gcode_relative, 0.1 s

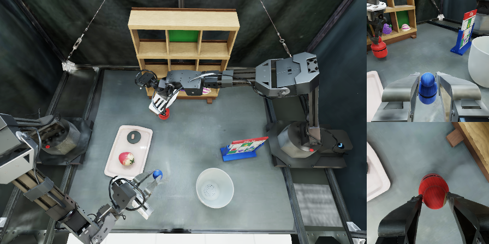R 130 67 83, 14 23 -96, 84 -55 -1, 33. L -147 77 111, 72 -64 -25, -67 -75 0, 21. Camera -259 -7 723, 46 -1 -89, 1 -100 2

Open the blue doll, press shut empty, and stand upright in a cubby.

T1 G91 G1 X0.3 Y0.0 Z-1.9 A0.0 B0.0 C0.0 S0.0
T2 G91 G1 X0.0 Y0.0 Z0.0 A0.0 B0.0 C0.0 S0.0
